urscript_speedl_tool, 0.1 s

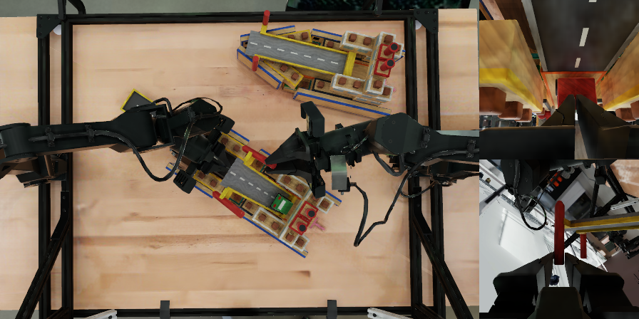R 53 573 3, -96 -4 -27, 17 68 -71, 13. L -32 767 -2, 63 66 -41, 54 1 84, 0. Camera 851, 0 100 2, 100 0 0

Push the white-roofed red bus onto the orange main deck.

speedl(in_tool([0.000, 0.000, 0.000, 0.00, 0.00, 0.00]), a=5) # right
rq_move(255) # right
speedl(in_tool([-0.034, 0.006, 0.039, 0.00, 0.00, 0.00]), a=5) # left
rq_move(254) # left
